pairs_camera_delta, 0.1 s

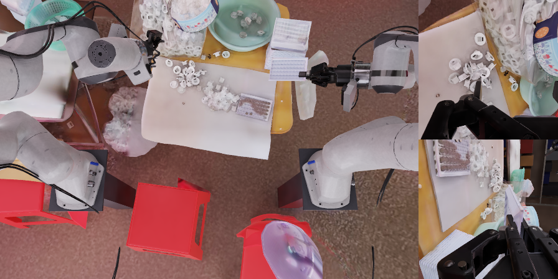R 335 -231 1185, -92 -9 39, -33 -35 -87, 8. L -178 -299 1142, 27 -25 93, 38 -86 -34, 86. Camera 1251, 0 -28 -96

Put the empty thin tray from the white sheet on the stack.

R: position x=+11 y=-30 z=-49 rotation rx=+3.8 ry=-10.8 rz=+3.1 grip=-8 | L: position x=+0 y=+0 z=+0 rotation rx=-0.1 ry=+0.0 rz=+0.0 grip=+1
